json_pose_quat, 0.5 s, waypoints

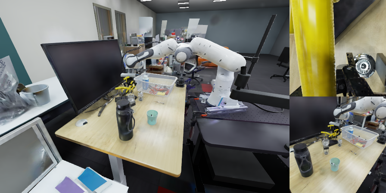R 760 -92 36, -4 30 -95, 100 -1 -4, 30. Camera 452 903 531, 14 -87 -47, -99 -16 0
{"arm": {"position": [0.760, -0.092, 0.036], "rotation": [0.120, -0.705, -0.693, -0.092], "gripper": 0.030}}

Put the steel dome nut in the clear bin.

{"arm": {"position": [0.757, -0.130, 0.161], "rotation": [0.041, -0.725, -0.681, -0.097], "gripper": 0.029}}
